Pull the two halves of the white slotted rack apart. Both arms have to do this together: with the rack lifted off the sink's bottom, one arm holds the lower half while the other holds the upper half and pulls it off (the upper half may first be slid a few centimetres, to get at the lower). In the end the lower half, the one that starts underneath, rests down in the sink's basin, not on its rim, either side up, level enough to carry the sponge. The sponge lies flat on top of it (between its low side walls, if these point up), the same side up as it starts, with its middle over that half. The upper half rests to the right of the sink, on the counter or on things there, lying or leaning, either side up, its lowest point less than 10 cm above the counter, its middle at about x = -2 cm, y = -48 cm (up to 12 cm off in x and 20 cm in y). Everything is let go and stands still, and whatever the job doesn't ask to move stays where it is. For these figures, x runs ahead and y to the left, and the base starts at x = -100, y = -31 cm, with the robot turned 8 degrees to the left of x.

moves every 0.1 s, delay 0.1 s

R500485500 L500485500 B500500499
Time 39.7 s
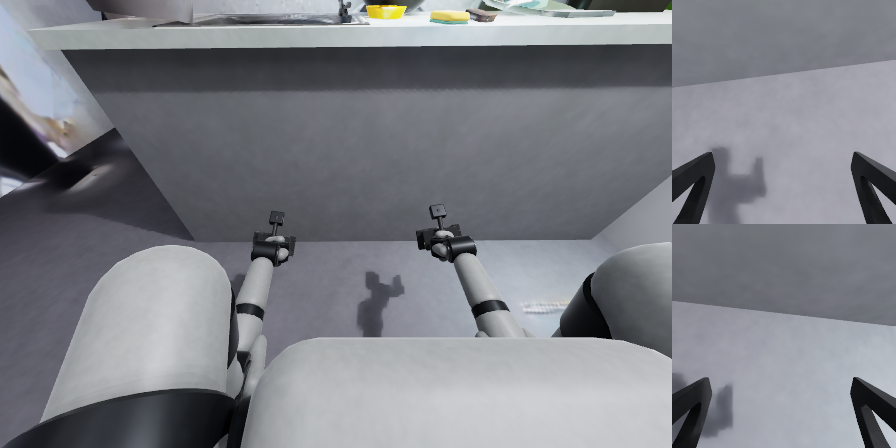C546 R585651380515563576597477499089e573601261 L443656379487568572598521498089e452602262

R500468500 L501470499
R499453501 L500456500
R500450500 L499454499
R503446499 L499450498499500500500
R503441501500501499500 L500447499e498496507
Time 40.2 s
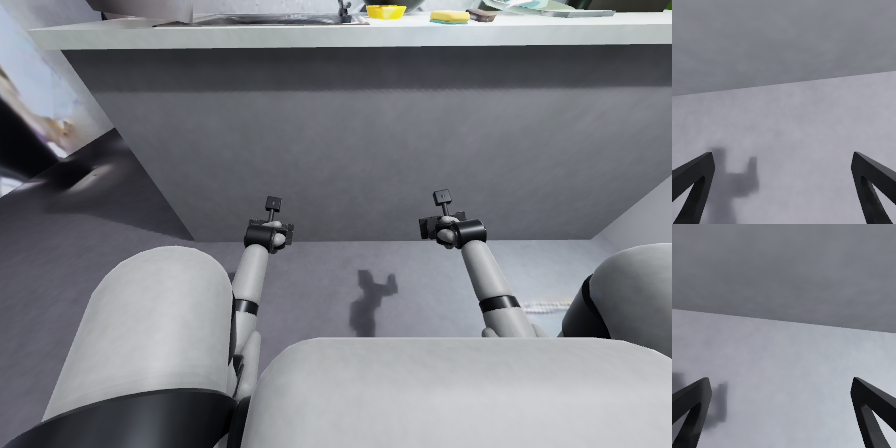C546 R583632379515564576597478500089e575600261 L444637378488569571598520497089e450601262

R501438502e503492514 L500440502e498494512
R500436502e503490518 L501438503
R501436501 L503439502500500500500
R500436501500500500500 L501439502
R499435501 L501438502
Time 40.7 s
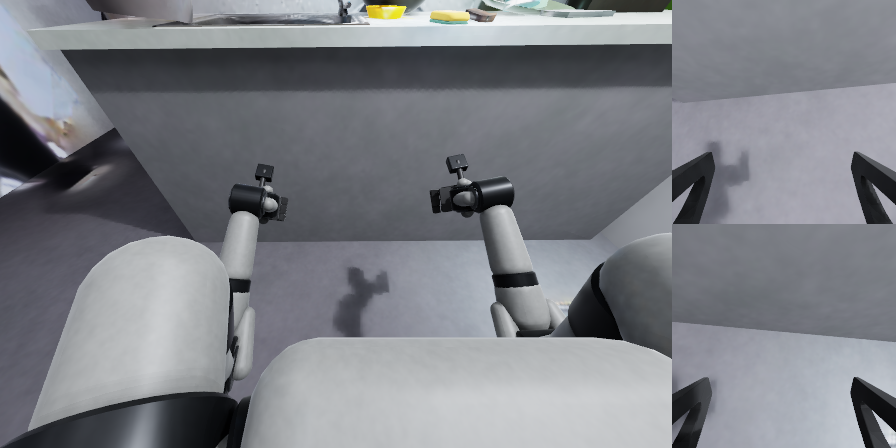C546 R584605379516565575597477499089e578595268 L443611377486570570598521499089e448597268

R499434501 L502438501500501499500
R499435501 L502437501
R500435501 L498436503503503501500
R506459501 L496459500499500502500e486465506
R507460499499501498500 L494457501501500502500
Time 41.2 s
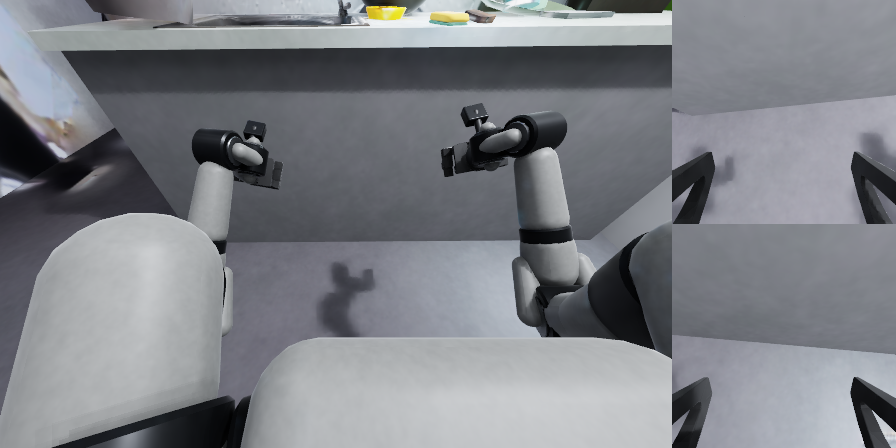C546 R582574379515563576597477500089e584581279 L444581378488568572598520497089e441584278

R503475499 L500473499499500501500
R501483499 L501485497497498500500
R500469499 L499470499500500501500
R501475498 L502476498497499500500
R500457500 L500463499500502500500
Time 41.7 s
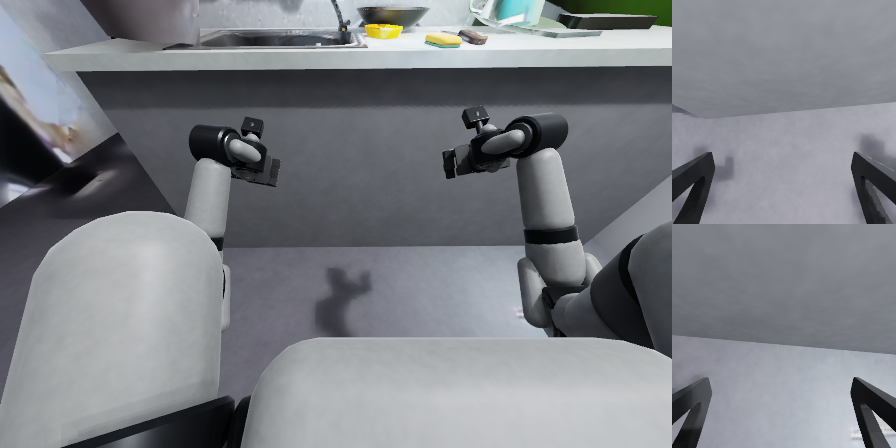C546 R581576386514565575597477502089e586581286 L442581384486569571598521499089e440583284

R501468500 L502472499499500499500
R502481500 L499481498497497501500
R500468499499501500500 L499469499500500501500
R500473498 L502475497497499500500
R499456500 L500462499501502500500
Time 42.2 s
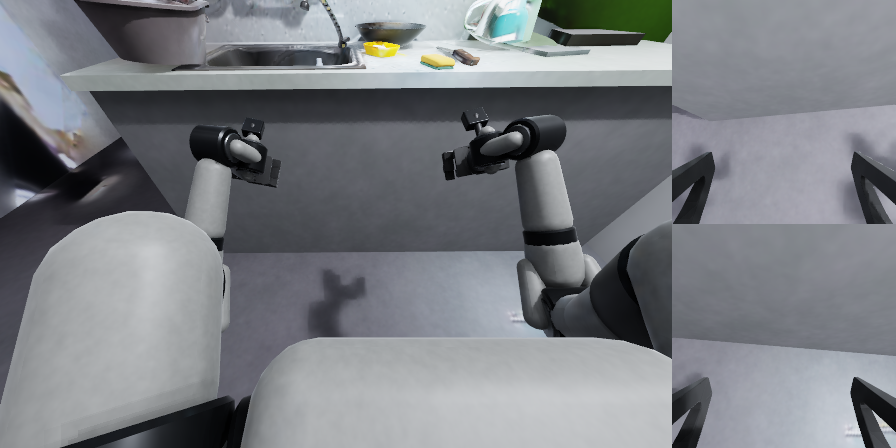C546 R583581385514565574597477502089e588584284 L445585383487569571598521498089e442586283

R500467500 L500471499500500500500
R501480500 L501483498497498500500
R500468499 L502470500499500500500
R499474498 L502475497497499500500
R499457499499500499500 L499462499501502501500
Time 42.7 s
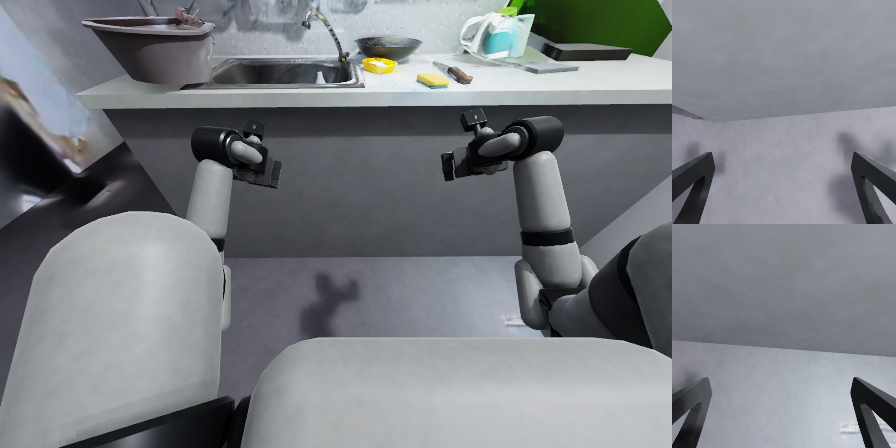C546 R582580385515566574597477501089e586584284 L445585383488570571598520497089e441585283

R499467499 L499470499500500501500
R499479499 L500482497497497500500
R500467498 L501470499499500499500
R499474498 L501475497497499500500
R499458499 L499464499500501501500
